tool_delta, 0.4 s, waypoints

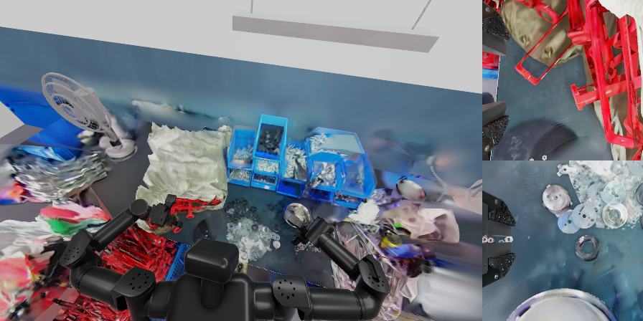R 367 1156 373, -14 98 14, 66 -1 75, 8. L -369 1095 432, 3 98 17, 98 0 -19, 58. Camera 1234, 2 75 66, 100 -3 0

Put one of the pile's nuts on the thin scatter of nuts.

R441530526500500502493 L500500500500500500501
